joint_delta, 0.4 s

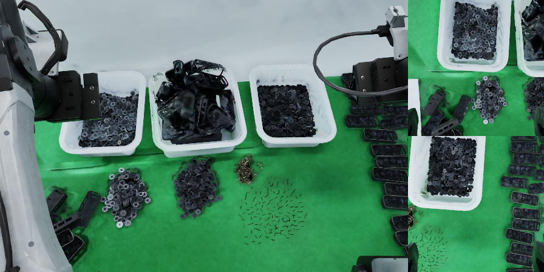R joints -5 77 94 -80 -3 -6, 285 -243 286, 46 1 -89, 4 -100 1, 94. L joints 15 78 98 -83 7 11, 280 282 299, 48 1 -88, 4 -100 1, 95. Camera -74 84 751, 53 -4 -85, -8 -100 0

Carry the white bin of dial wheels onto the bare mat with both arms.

R790514425606628803482 L559579478570556557483
